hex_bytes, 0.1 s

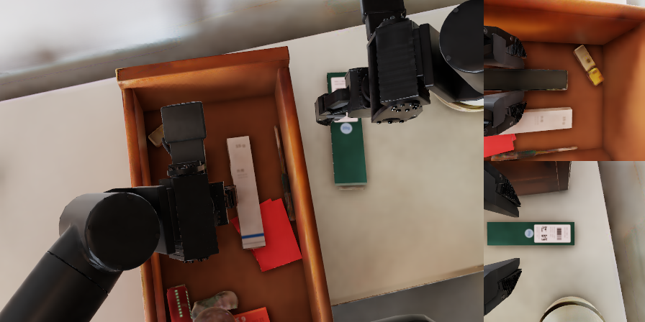R 172 899 307, -1 99 11, 100 0 4, 64. L -64 928 191, -3 96 27, 99 0 13, 34. Camera 976, 0 97 26, 100 0 0

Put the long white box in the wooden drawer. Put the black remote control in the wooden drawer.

8027FE7FB8008008003638057FD8088018157F966A
